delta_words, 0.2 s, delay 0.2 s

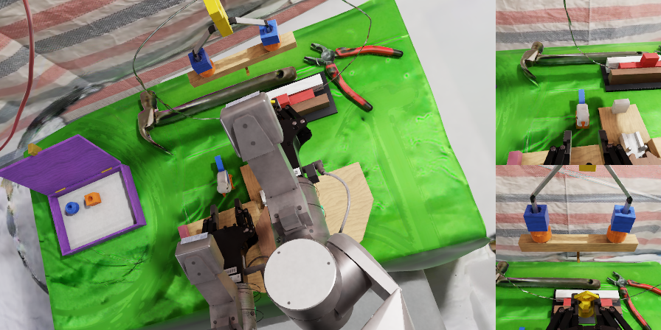R -93 531 158, -26 50 83, 95 0 30, 18. L -184 653 28, -21 49 84, 97 0 24, 33. Camera 713, -22 96 15, 98 22 0

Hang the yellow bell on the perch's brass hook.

R left 13 up 2 away 26 cw 1 close 18 L left 1 tipaway 0 open 1
